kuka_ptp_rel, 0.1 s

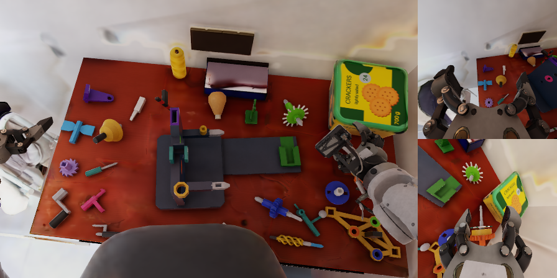R joints 87 -59 -112 -130 3 15 -13, 447 -356 148, 80 10 -59, 51 -64 58, 74. L joints 71 -61 -122 -132 35 -10 -76, 452 348 294, 93 -24 -27, -26 -97 -3, 121. Camera 167 -24 852, 37 0 -93, 0 -100 0

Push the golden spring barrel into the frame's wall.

R: PTP_REL {A1 0.58, A2 -1.17, A3 -1.47, A4 0.07, A5 0.05, A6 -2.35, A7 1.18}
R: GRIP(65.4)
